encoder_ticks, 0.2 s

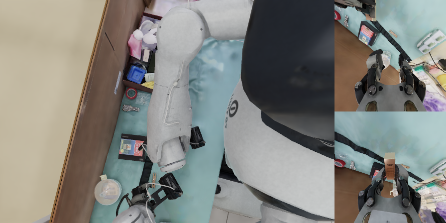R joints 0 -105 -38 -82 -130 -50 -28, 236 106 117, -1 0 -100, -56 83 1, 25. L joints -13 -18 40 -123 96 -47 -2, 268 250 203, 0 -24 -97, -70 70 -18, 40. Camera 233 123 1148, 4 -15 -99, -97 -24 0
2053,858,1618,1111,573,1478,1726,25,1895,1846,2505,648,3143,1515,2025,40

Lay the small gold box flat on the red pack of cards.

2043,871,1644,1177,605,1450,1728,18,1895,1846,2505,648,3143,1515,2025,41
